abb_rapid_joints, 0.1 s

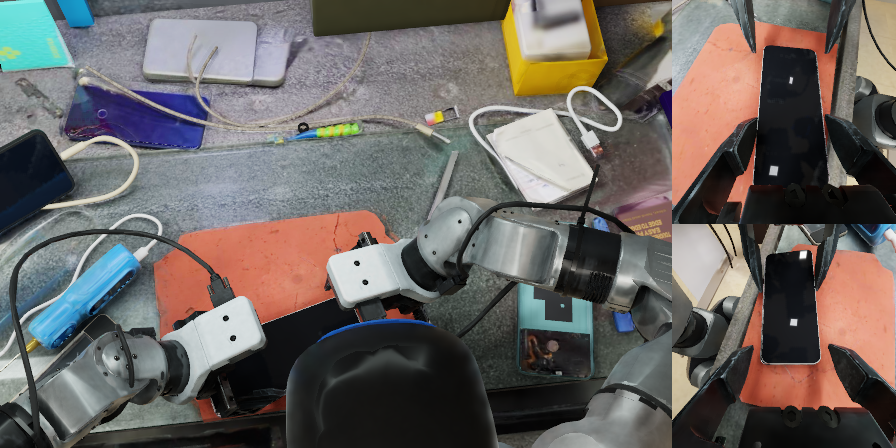R joints -70 -55 64 -20 45 34 48, 217 2 42, -18 63 -75, 97 26 -1, 82. L joints -28 99 -43 -42 -60 17 -27, 193 92 31, 19 -70 -69, -96 -27 0, 70. Camera -68 46 882, 42 -5 -90, -11 -99 0
T_ROB_R: MoveAbsJ [-70.4,-54.6,64.0,-19.8,45.4,33.9,48.1], vmax, fine, tool0;
T_ROB_R: g_MoveTo 82.1;
T_ROB_L: MoveAbsJ [-28.4,98.6,-42.7,-41.6,-59.6,17.4,-26.8], vmax, fine, tool0;
T_ROB_L: g_MoveTo 70.0;

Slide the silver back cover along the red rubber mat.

T_ROB_R: MoveAbsJ [-70.7,-54.4,63.6,-19.2,45.3,32.9,48.7], vmax, fine, tool0;
T_ROB_R: g_MoveTo 82.2;
T_ROB_L: MoveAbsJ [-28.4,105.1,-41.5,-39.8,-62.7,12.4,-31.3], vmax, fine, tool0;
T_ROB_L: g_MoveTo 29.5;
